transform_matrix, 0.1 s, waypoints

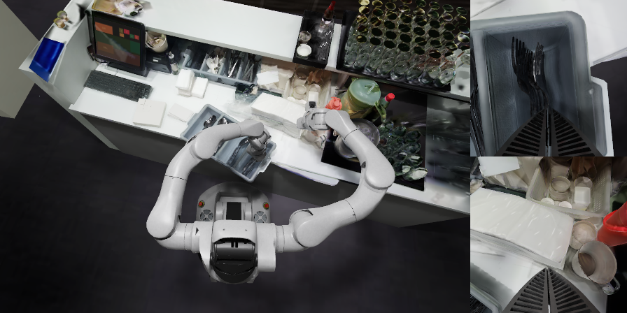R 610 -348 215, 43 0 -90, -1 -100 -1, 0. L 456 -122 67, 6 -5 -100, -63 -78 0, 4. Camera -49 8 1393, 37 -1 -93, 2 -100 1
right matrix: 0.904 -0.011 0.426 0.610 -0.013 -1.000 0.001 -0.348 0.426 -0.007 -0.905 0.215; gripper: 0.000
left matrix: 0.778 -0.626 0.057 0.456 -0.624 -0.780 -0.052 -0.122 0.078 0.005 -0.997 0.067; gripper: 0.004

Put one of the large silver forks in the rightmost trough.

right matrix: 0.906 -0.011 0.422 0.608 -0.012 -1.000 0.000 -0.349 0.422 -0.005 -0.906 0.213; gripper: 0.001
left matrix: 0.782 -0.621 0.060 0.458 -0.619 -0.784 -0.052 -0.122 0.079 0.004 -0.997 0.061; gripper: 0.000
